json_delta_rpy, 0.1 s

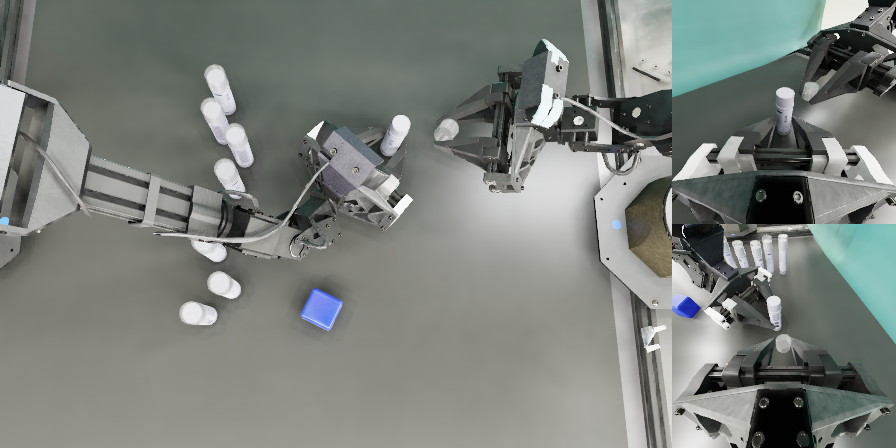R 120 -168 55, 15 84 -51, 98 -17 1, 23. L 111 -96 32, 71 -63 -32, -67 -75 0, 22. Camera -137 -3 677, 21 -3 -98, 1 -100 4

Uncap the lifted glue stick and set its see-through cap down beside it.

{"right": {"position": {"x": 0.0, "y": -0.3, "z": -1.7}, "grip": 0.22}, "left": {"position": {"x": 0.1, "y": 0.1, "z": -1.4}, "grip": 0.20}}
